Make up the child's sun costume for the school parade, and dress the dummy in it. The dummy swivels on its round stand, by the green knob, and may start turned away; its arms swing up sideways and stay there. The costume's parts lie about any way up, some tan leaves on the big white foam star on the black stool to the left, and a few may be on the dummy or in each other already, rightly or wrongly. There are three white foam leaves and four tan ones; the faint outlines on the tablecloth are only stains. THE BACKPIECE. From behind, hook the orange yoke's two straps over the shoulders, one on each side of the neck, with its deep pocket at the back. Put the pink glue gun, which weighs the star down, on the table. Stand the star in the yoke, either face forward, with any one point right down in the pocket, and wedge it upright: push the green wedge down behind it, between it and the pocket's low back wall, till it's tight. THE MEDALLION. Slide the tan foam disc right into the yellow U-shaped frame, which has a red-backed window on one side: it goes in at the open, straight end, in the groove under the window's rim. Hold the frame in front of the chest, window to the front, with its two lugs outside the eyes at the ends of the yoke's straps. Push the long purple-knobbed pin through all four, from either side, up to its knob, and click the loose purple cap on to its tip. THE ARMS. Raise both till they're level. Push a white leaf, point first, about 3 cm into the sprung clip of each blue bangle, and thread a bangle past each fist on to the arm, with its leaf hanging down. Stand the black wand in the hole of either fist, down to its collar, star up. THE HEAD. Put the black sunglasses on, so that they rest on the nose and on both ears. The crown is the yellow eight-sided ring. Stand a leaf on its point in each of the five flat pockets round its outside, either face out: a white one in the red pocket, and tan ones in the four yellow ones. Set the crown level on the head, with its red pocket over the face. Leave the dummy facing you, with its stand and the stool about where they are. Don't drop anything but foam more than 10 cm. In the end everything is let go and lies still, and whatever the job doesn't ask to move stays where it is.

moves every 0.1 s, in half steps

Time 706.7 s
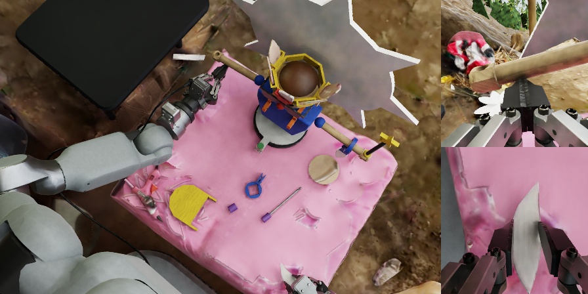C575 R553810245466587537573499568027e584705136 L513784386560513579580500440000e399731287

L492452511505492497500e492500489
L495470507504496498500e496504488
L497482506
L486498490
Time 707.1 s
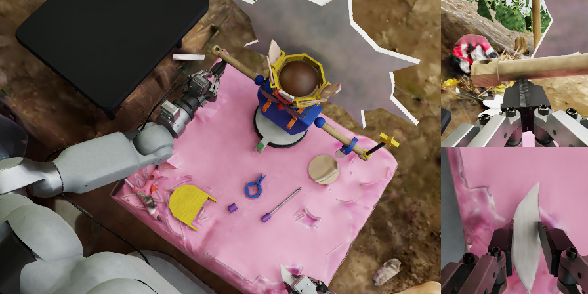C575 R553810245466587537573499568027e584705136 L512780386558511581581500442000e397731285

L475506474
L480508479
L481502481
L481488481
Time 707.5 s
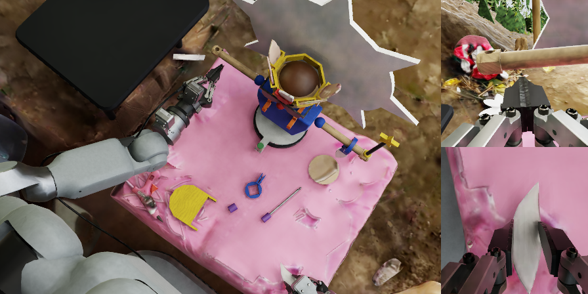C575 R553810245466587537573499568027e584705136 L509780382558511581581500442000e394730283

L480488479
L485490483e484496481
L486492487e488500481
L489494488
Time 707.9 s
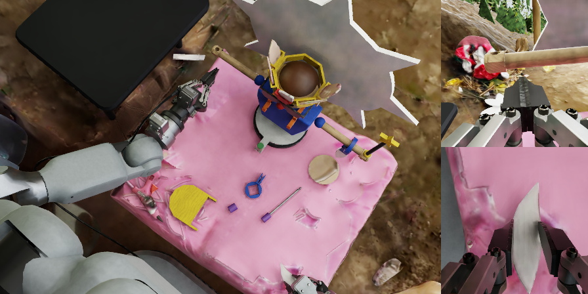C575 R553810245466587537573499568027e584705136 L506778379558511581581501442000e391728280

L492494489
L491494491
L490494494
L490496494
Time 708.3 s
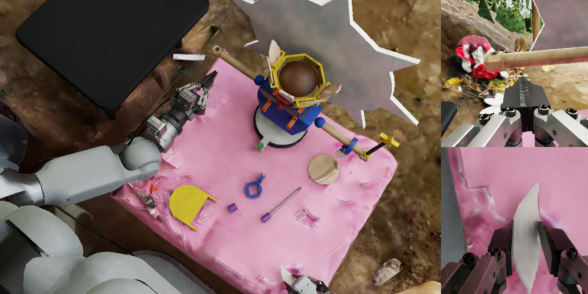C575 R553810245466587537573499568027e584705136 L505777376558511581581500442000e389727279

L492496497
L496498500
L496498502
L496498502
L496498502
L496500502
L496500502
L496500502
L496500502
L496500502
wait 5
R494486510499510503490 L507512474499504503540
